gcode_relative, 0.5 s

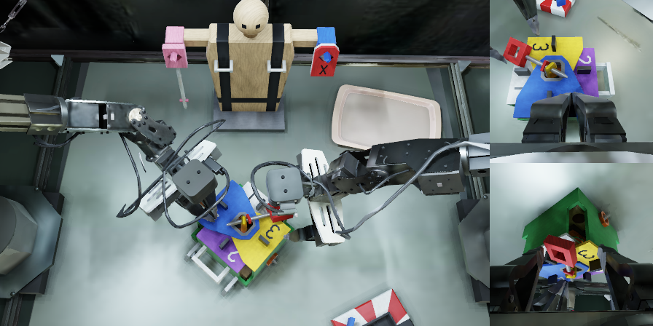R 35 -41 97, -8 53 -85, -99 -16 -1, 63. L 32 84 102, -45 -51 -73, -76 65 0, 0. Camera -176 27 808, 40 0 -92, 2 -100 0

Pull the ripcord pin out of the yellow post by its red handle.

T1 G91 G1 X-0.2 Y0.1 Z0.3 A-0.3 B0.3 C-0.4 S7.6
T2 G91 G1 X0.0 Y0.6 Z-0.2 A-0.1 B0.1 C-0.1 S0.0
